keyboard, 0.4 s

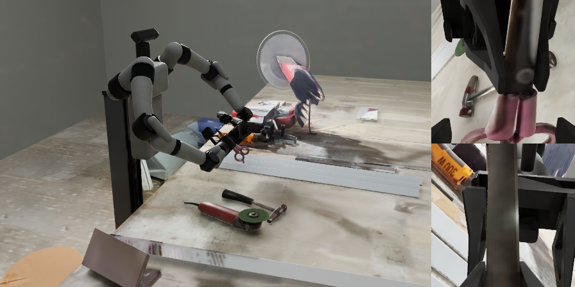R 59 645 1793, 33 2 94, 62 -76 -20, 19. L 93 653 1813, -21 24 -95, -61 72 32, 61. Camera 824, 0 34 94, 100 0 0

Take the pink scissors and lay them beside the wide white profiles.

R> a17 f29 s11 k23 q2 j7 x19 L> d1 r4 w11
